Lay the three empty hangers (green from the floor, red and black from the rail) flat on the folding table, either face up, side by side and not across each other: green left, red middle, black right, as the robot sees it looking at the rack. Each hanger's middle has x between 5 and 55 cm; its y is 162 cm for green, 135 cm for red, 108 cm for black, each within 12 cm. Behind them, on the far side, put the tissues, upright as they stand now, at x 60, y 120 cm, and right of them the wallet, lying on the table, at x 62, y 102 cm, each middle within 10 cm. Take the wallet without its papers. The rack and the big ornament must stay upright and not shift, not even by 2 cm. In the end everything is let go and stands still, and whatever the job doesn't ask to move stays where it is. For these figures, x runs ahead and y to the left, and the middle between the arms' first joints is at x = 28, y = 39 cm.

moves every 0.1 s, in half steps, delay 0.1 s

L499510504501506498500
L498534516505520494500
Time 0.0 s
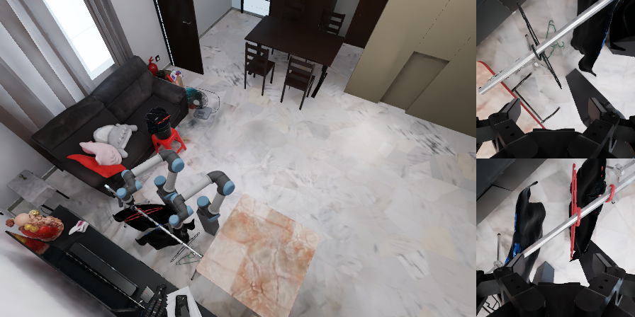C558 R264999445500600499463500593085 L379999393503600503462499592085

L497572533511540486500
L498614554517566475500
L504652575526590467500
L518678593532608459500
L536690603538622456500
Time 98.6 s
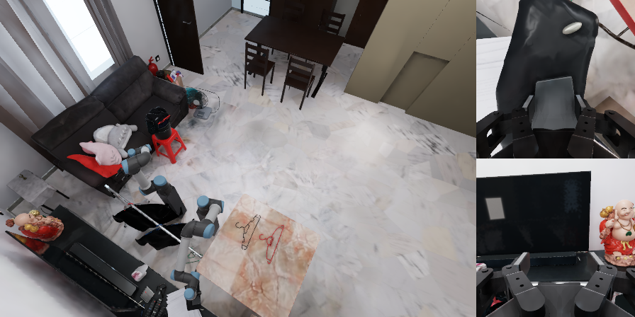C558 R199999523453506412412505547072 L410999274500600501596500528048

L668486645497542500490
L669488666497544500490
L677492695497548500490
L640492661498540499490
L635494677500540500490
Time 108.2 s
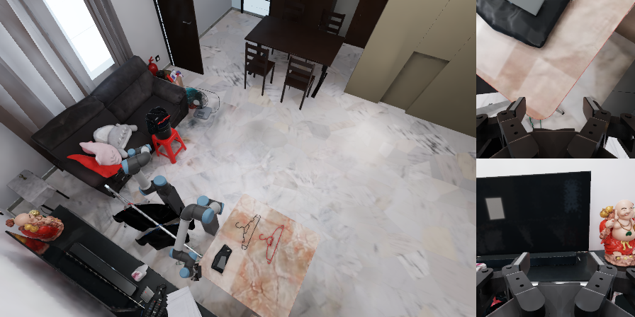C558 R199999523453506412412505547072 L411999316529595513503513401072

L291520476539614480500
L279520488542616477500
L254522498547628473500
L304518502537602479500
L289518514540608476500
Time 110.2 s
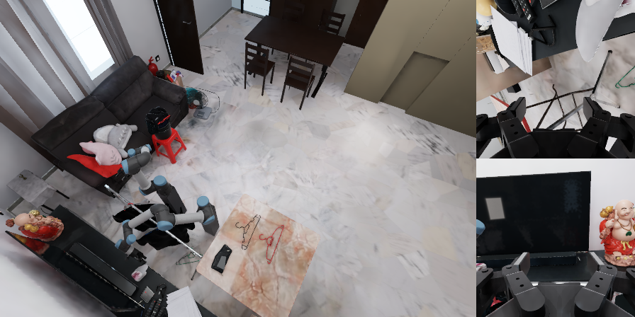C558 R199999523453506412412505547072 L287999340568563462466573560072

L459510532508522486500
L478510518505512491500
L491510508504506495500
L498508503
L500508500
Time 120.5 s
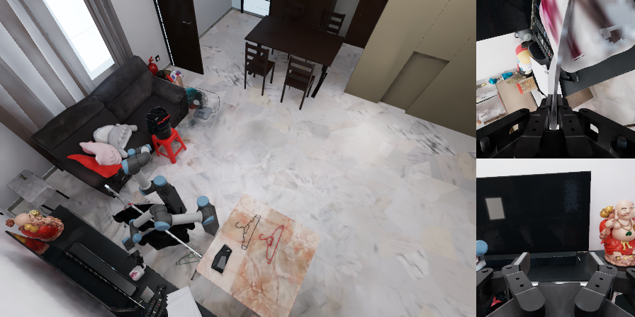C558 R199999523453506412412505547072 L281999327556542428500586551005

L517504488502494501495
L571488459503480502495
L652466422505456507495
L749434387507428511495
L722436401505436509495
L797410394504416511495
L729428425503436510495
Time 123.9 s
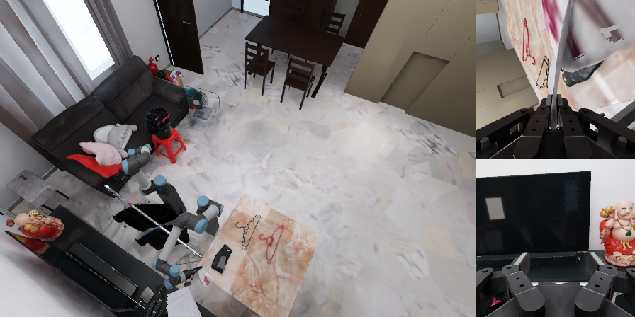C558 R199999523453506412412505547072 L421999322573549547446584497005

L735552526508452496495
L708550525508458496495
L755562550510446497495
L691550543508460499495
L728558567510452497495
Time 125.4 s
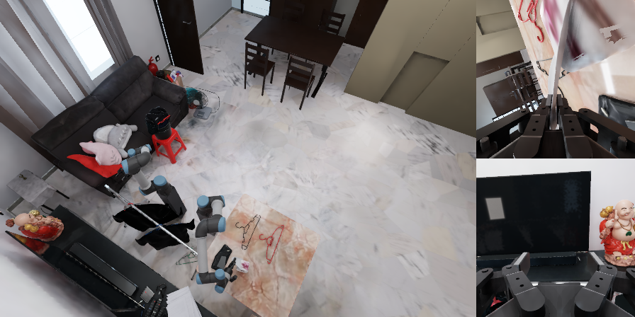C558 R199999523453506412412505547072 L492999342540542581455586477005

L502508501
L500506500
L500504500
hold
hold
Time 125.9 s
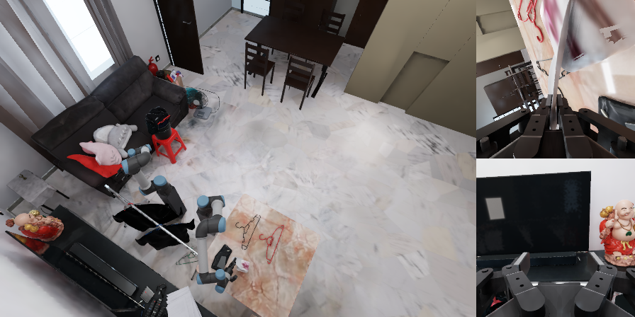C558 R199999523453506412412505547072 L492999342540542582455586478005

L498502499
L498502499
L498504499
L499506502
L499506502
L499508502
L499508502
L498508499
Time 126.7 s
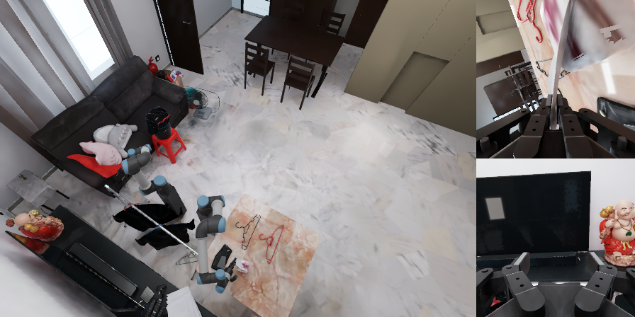C558 R199999523453506412412505547072 L492999342540542582455586478005

L498508499
L498506499
L500506500
L500506500
L499506502
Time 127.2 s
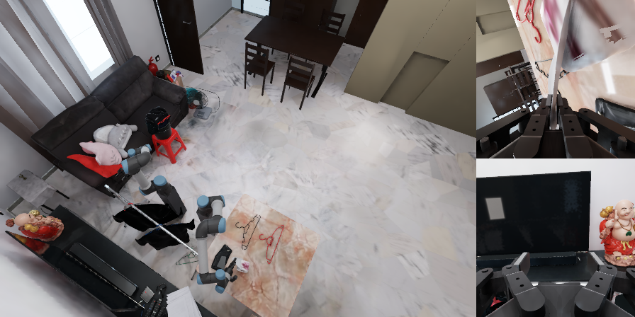C558 R199999523453506412412505547072 L492999342540542582455586478005

L499506502
L497508500
L498508499
L498508499
L498508499
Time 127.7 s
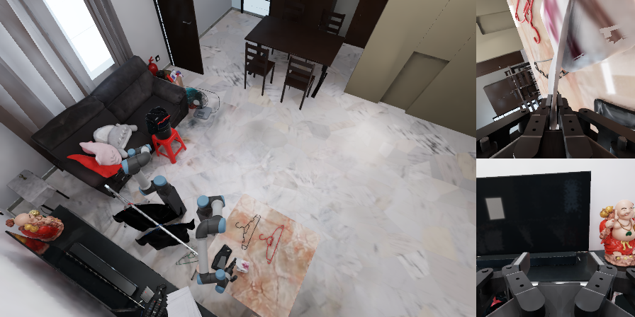C558 R199999523453506412412505547072 L492999342540542582455586478005

L497508500
L499508502
L499508502
L499508502
L498508499
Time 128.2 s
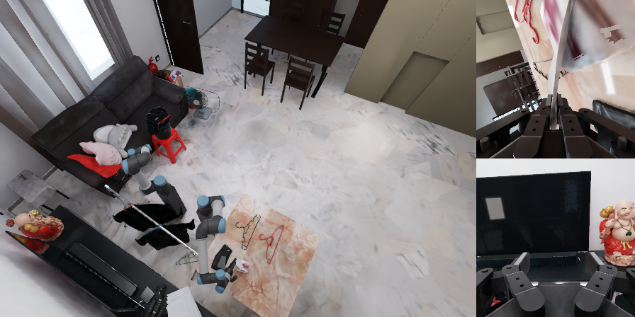C558 R199999523453506412412505547072 L492999342540542582455586478005

L500500500
hold
hold
hold
L500496500500500500535
L500496500500500500535
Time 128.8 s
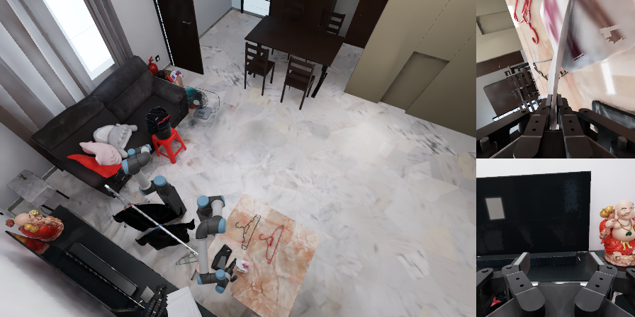C558 R199999523453506412412505547072 L492999342540542582455586478005

L500496500500500500535
L498496499500500500535
L498494496500500500525
L497492495500500500509
L491482483
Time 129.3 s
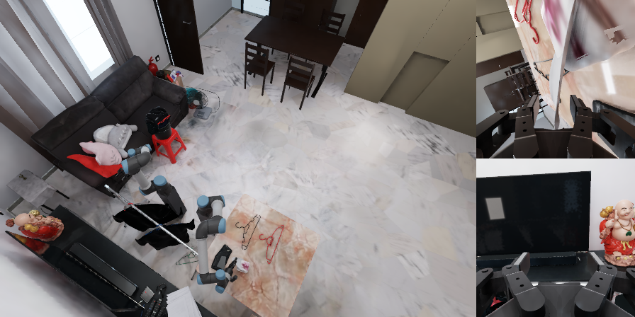C558 R199999523453506412412505547072 L492999342540541582455587478040

L486472473
L478456457
L471444443
L467438438
L467438438
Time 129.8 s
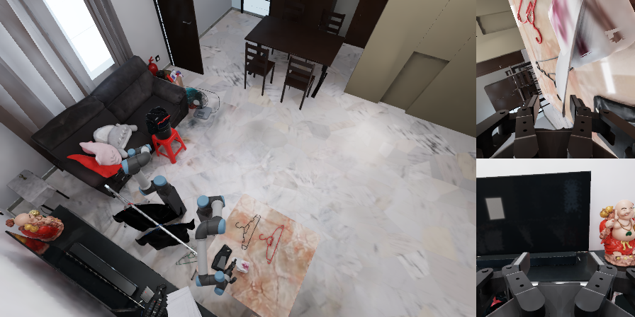C558 R199999523453506412412505547072 L490999338540542582455586478039

L475454452
L482470468
L488484480
L492494491
L494498495
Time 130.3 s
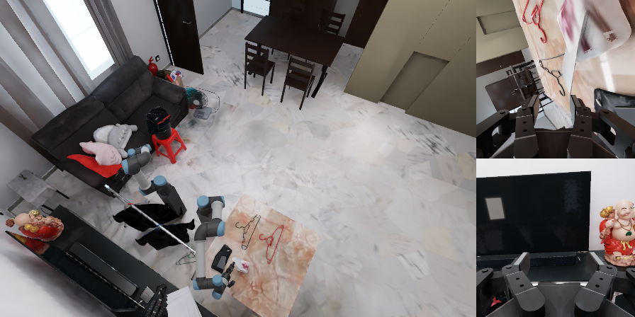C558 R199999523453506412412505547072 L487999331540542582455586478039

L495502496
L497502498
hold
hold
hold
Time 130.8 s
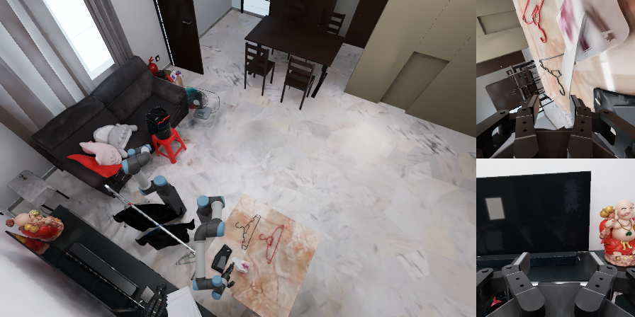C558 R199999523453506412412505547072 L487999331540541582455587478039

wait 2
L498486503
L488444511498498499500
L474380526494494498500
L458300549491492495500
L444222580488488493500
L450260572489490494500
L439212608488488493500
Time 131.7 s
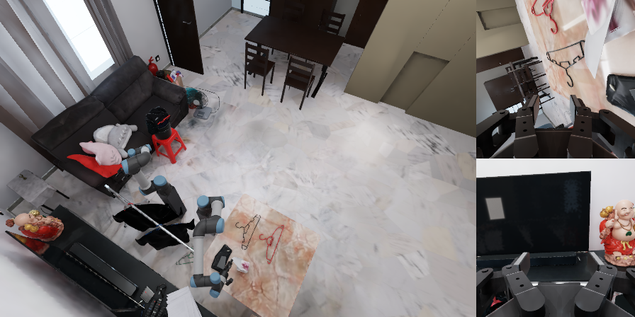C558 R199999523453506412412505547072 L482999335538543582457587475039

L454284589491490495500
L442230633488488496500
L455292610490490497500
L442234666488488496500
L455294636491490495500
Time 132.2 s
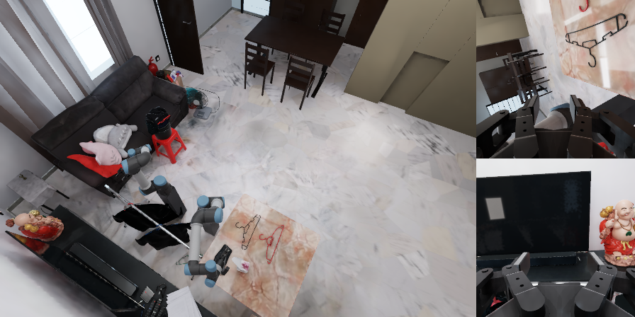C558 R199999523453506412412505547072 L474999350534546582461586468039

L444242701489488494500
L457300663491490495500
L449258731489486494500
L460316685491490495500
L453284754489486494500
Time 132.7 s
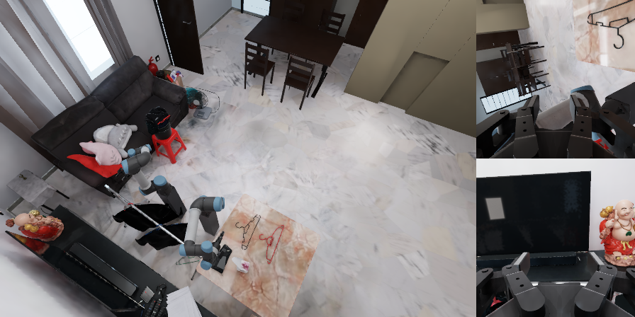C558 R199999523453506412412505547072 L467967376531548582465586463039

L464338702491490495500
L461316766489486494500
L471364710491490495500
L470350768491488495500
L479390709493490497500
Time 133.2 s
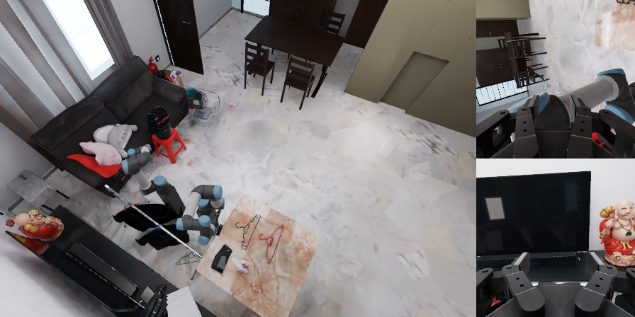C558 R199999523453506412412505547072 L461940409527551582470585457039

L479384757493488497500
L485418698493492497500
L486418732493490497500
L487426743493490497500
L492444696494492498500
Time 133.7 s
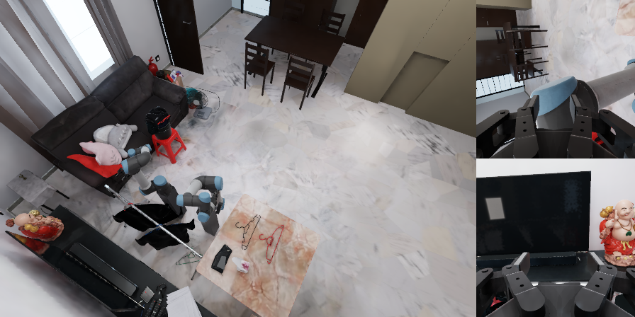C558 R199999523453506412412505547072 L458924442524553581474584452039

L492454686494492498500
L496468643496494499500
L499480601
L499488566
L500494538
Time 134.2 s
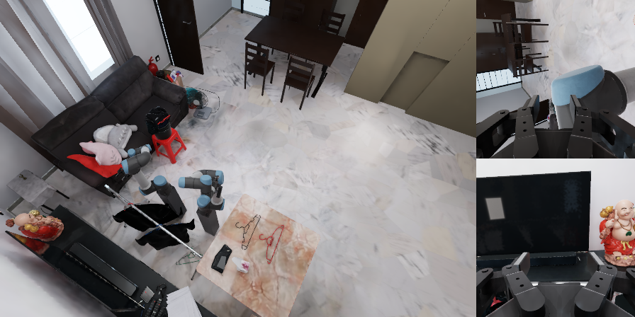C558 R199999523453506412412505547072 L457918467521555581477583450039

L501498521
L500500513
L501500508
L499500507
L499500504
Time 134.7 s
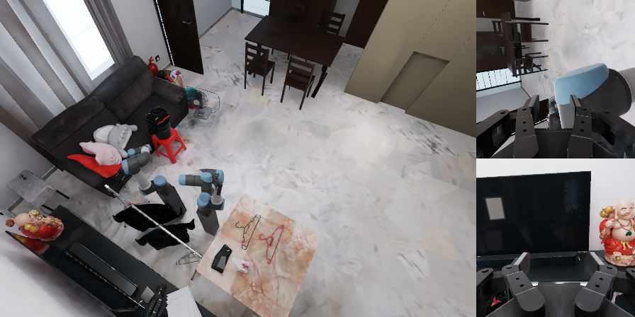C558 R199999523453506412412505547072 L457917470521555581477583449039

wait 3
L502500501498500499500
L502498514491500498500
L504496534483498496500
L505494558470496496500
L507494585458494495500
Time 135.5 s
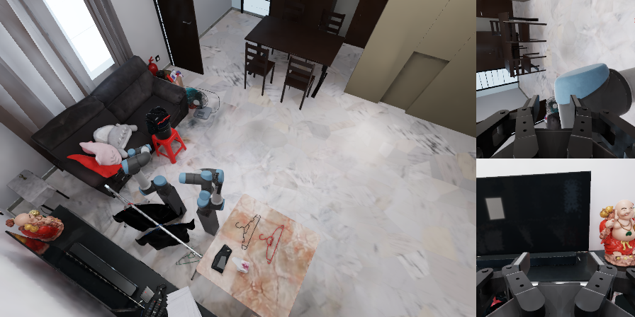C558 R199999523453506412412505547072 L457917472521558579478581446039

L510496613445492495500
L511502640433488495500
L514510665423486494500
L517522687411482496500
L517538706401480495500
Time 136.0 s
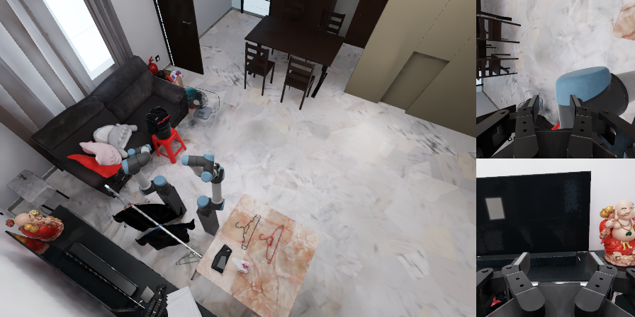C558 R199999523453506412412505547072 L458917490520578560483563424039

L518558721393476496500
L519582733385474500500
L514570681410478500500
L514590685407476505500
L515612689400474507500
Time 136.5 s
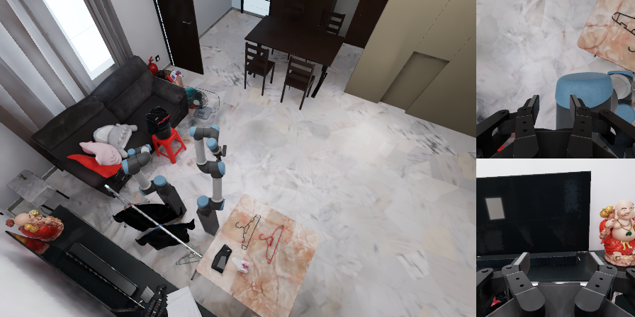C558 R199999523453506412412505547072 L461925521516598515494516401039

L515642702389472511500
L514620659410478510500
L514642659403476512500
L513666654397476517500
L513696656386474521500
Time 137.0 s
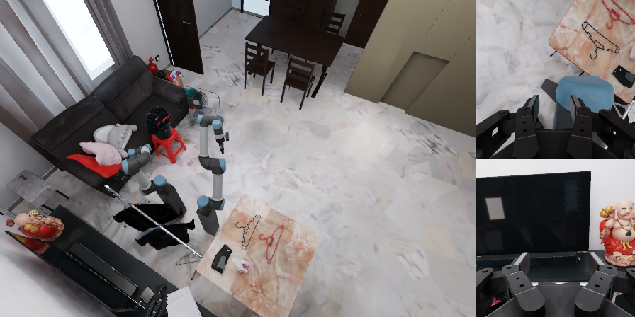C558 R199999523453506412412505547072 L463943548513594467507466406039

L511662621407480518500
L510680613401480521500
L508696599398482526500
L507718590388482531500
L506736576380484535500
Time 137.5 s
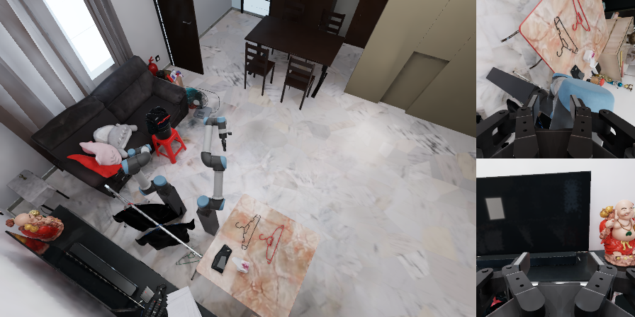C558 R199999523453506412412505547072 L465969567510566425522425437039

L503740557379486536500
L503734535380490538500
L503722515384494536500
L501706498390496535500
L500686484398500531500
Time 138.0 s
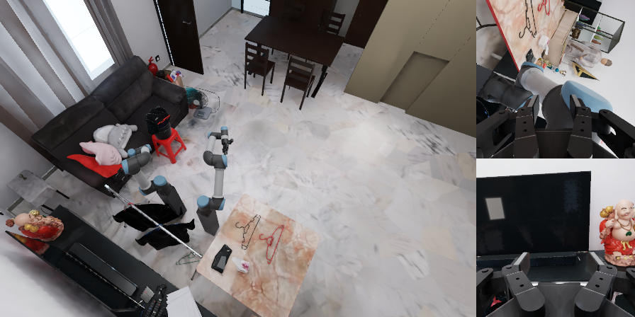C558 R199999523453506412412505547072 L466999575508512401540409492039

L499666476407502530500
L498644470418502526500
L498620468427504524500
L498598470438504520500
L498576473450504514500
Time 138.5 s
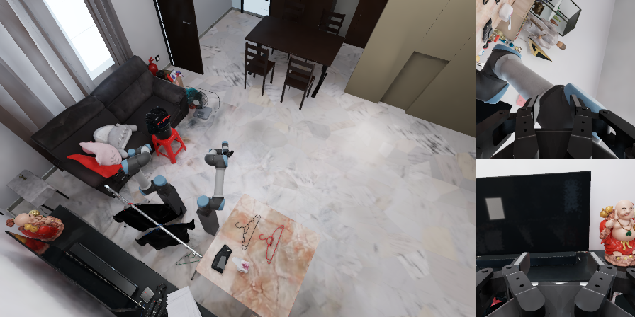C558 R199999523453506412412505547072 L466999572509468406554422532039

L498554480464502510500
L498534486477502507500
L499520492486500504500
L500510497493500502500
L500506500
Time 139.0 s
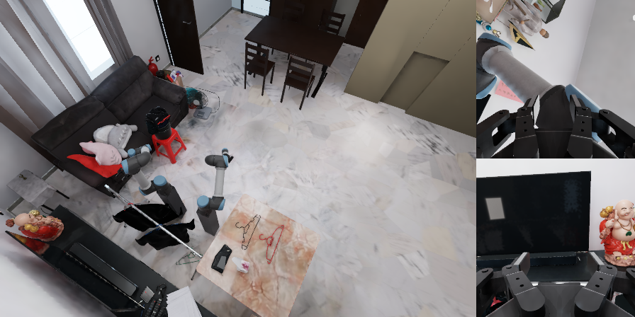C558 R199999523453506412412505547072 L465999569510452413558432544039

hold
hold
L503510500
L512532494502504504500
L528568487504508508500
L547614473506514515500
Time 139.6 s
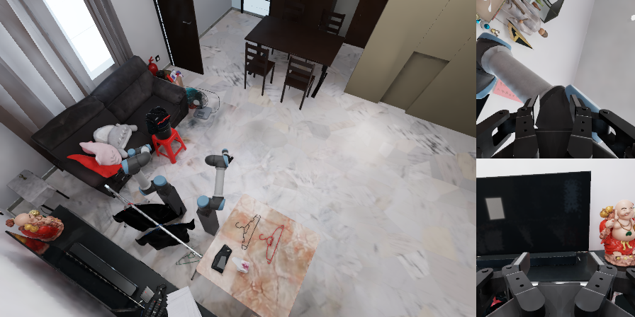C558 R199999523453506412412505547072 L466999569510451413559433545039

L568664457509520520500
L585714435513526526500
L571680444511522522500
L578714422513526526500
L583750392516528528500
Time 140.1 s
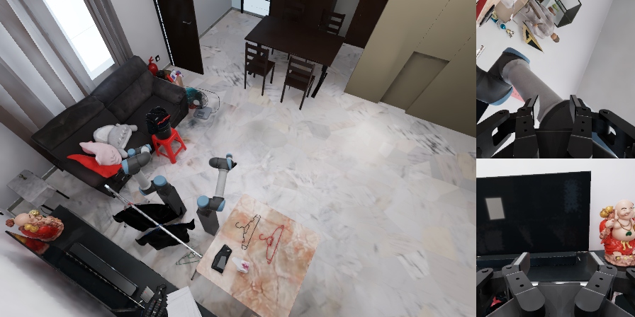C558 R199999523453506412412505547072 L475999563506456411569437536039

L566706407513524523500
L571748373516528528500
L551686400512520520500
L554734359516524525500
L540678389513518518500
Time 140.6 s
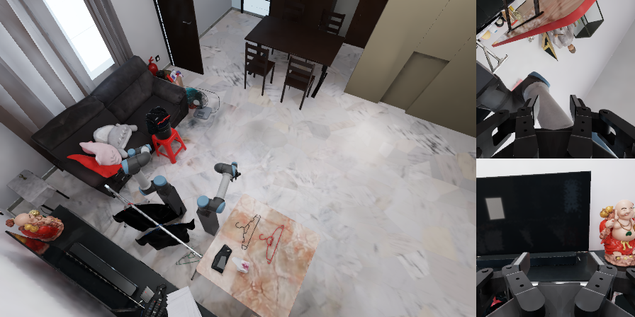C558 R199999523453506412412505547072 L486999548499462407581445522039

L540732340517524524500
L528678372513520518500
L523730321518524525500
L514678358513520518500
L504726306518524525500
